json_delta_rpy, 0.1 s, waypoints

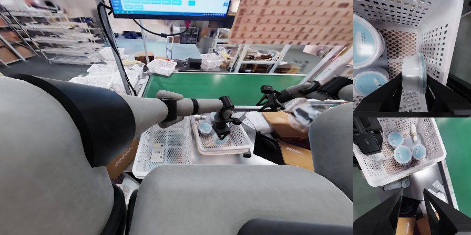R 494 -420 313, 26 39 -88, 94 -30 14, 47. L 398 -217 163, -15 -28 -95, -97 -12 19, 40. Base. Camera 64 62 678, 69 -1 -73, 0 -100 2

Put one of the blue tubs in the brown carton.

{"right": {"rotation": {"roll": -0.2, "pitch": -0.6, "yaw": 0.2}, "grip": 0.53}, "left": {"position": {"x": 8.9, "y": 1.6, "z": 75.8}, "rotation": {"roll": 0.2, "pitch": -0.6, "yaw": -0.2}, "grip": 0.35}}
